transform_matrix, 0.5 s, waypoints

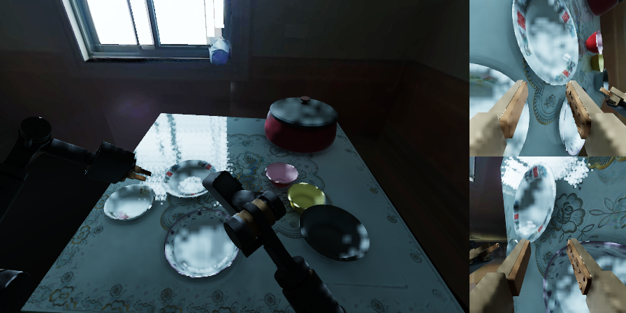R 676 48 111, 68 42 -60, -25 -64 -73, 30. L 760 281 107, 25 -74 -62, -19 -67 72, 30. Base. Head 0 36. Camera 227 -2 576, 80 0 -59, 0 -100 1
right matrix: 0.689 -0.255 0.679 0.676 -0.647 -0.639 0.416 0.048 0.328 -0.726 -0.605 0.111; gripper: 0.030
left matrix: 0.950 -0.189 0.249 0.760 0.063 -0.665 -0.744 0.281 0.306 0.722 -0.620 0.107; gripper: 0.030
base: 0.000 0.000 0.000
head: 0.000 0.634

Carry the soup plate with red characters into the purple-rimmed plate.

right matrix: 0.689 -0.253 0.679 0.676 -0.645 -0.640 0.416 0.048 0.329 -0.725 -0.605 0.111
base: 0.025 -0.003 0.007
